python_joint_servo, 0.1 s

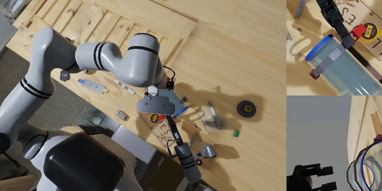R joints -22 110 -97 -90 -55 -66 158, 289 -98 141, 58 81 0, 0 0 -100, 4. L joints -102 -93 117 59 100 100 -95, 363 -36 201, 15 -9 -98, -41 90 -14, 40. Camera 228 -95 763, 11 19 -97, 54 -84 -10
right.servo_j([-0.389, 1.911, -1.696, -1.575, -0.968, -1.149, 2.765])
right.gripper.move(0.004)
left.servo_j([-1.784, -1.623, 2.043, 1.029, 1.741, 1.743, -1.651])
left.gripper.move(0.040)

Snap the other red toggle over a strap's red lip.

right.servo_j([-0.389, 1.910, -1.693, -1.574, -0.967, -1.154, 2.765])
right.gripper.move(0.019)
